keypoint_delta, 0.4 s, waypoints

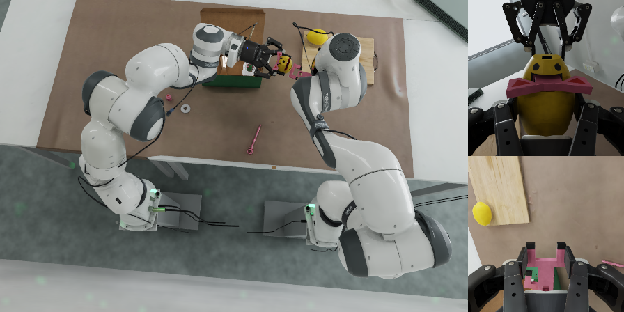R 295 905 530, 10 94 32, -25 34 -91, 49. L 192 907 578, 92 0 -39, -36 34 -87, 59. Camera 1182, 1 97 26, 100 -1 0

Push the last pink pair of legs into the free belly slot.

R482486504497510467510485543 L500500500515486535486513466
